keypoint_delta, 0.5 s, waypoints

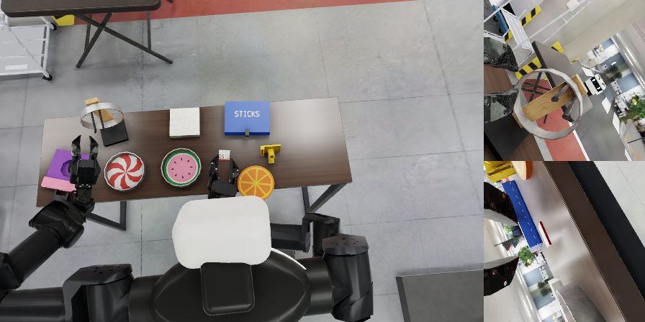R -75 1203 383, 3 35 94, -91 -37 17, 46. L -536 1118 428, -22 25 94, 87 49 8, 26. Camera 1269, -1 95 30, 100 1 0

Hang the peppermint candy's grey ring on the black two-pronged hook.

R513502506476511496525491502 L505480494519578454506584470
